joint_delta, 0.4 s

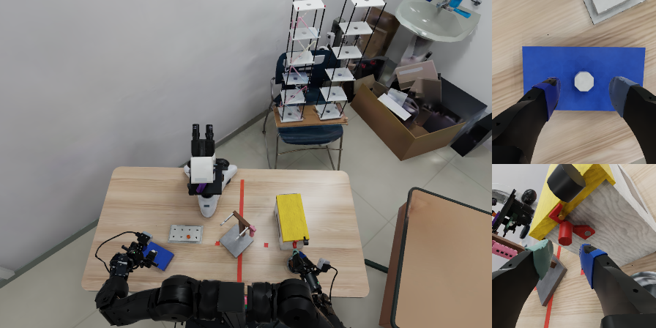R joints -33 40 -10 79 71 36 30, 226 -227 133, 93 31 -18, 9 -69 -72, 25. L joints 7 -67 20 64 -47 -31 9, 226 375 77, 47 -21 -86, -42 -91 0, 44. Camera -104 -26 1325, 52 1 -85, 3 -100 1

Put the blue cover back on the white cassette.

R500500500500500500500501 L467490561479491501500499
